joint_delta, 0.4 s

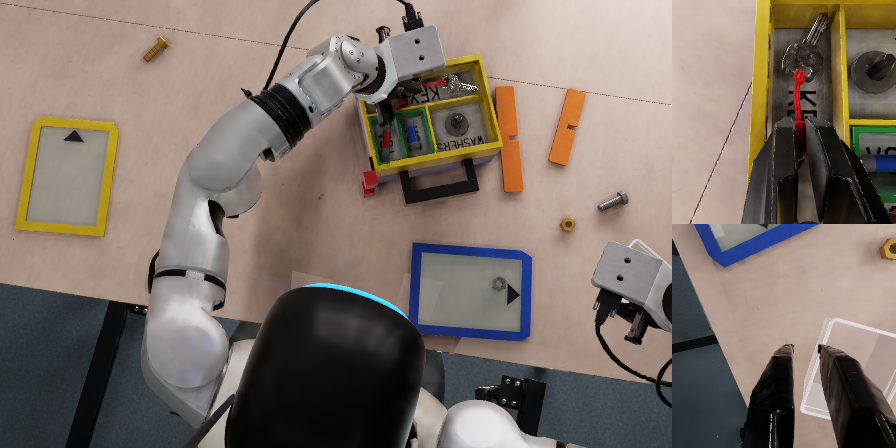R joints -65 -105 74 1 34 1 69, 215 -287 99, 3 26 -97, 99 -16 -1, 15. L joints -83 27 -66 48 -47 36 -35, 408 11 69, 34 -55 -76, -86 -50 -2, 7. Camera 56 7 920, 17 6 -98, 30 -95 0

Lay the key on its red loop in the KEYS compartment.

R500500500500500500500501 L519479495536510466500493
